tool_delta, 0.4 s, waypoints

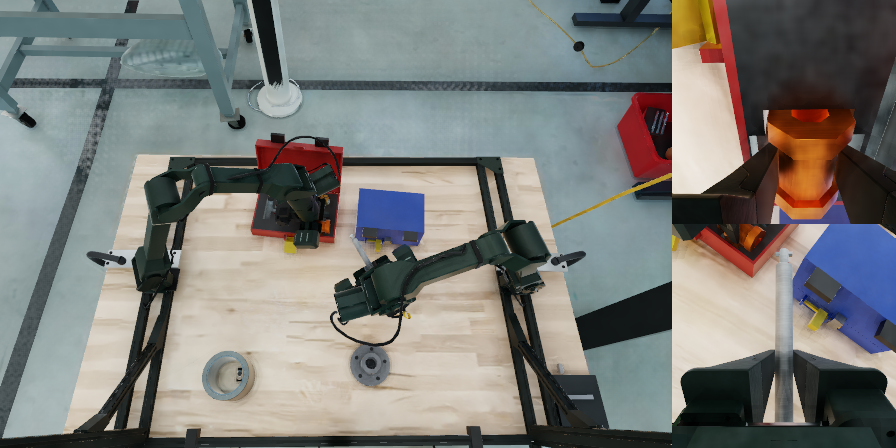R 88 878 308, -10 80 59, 86 -23 46, 14. L -37 967 458, 27 96 -1, 11 -2 99, 28. Camera 1007, 1 90 43, 100 -1 0

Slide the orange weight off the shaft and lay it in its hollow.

R504503501505502510486 L501500503500501500513
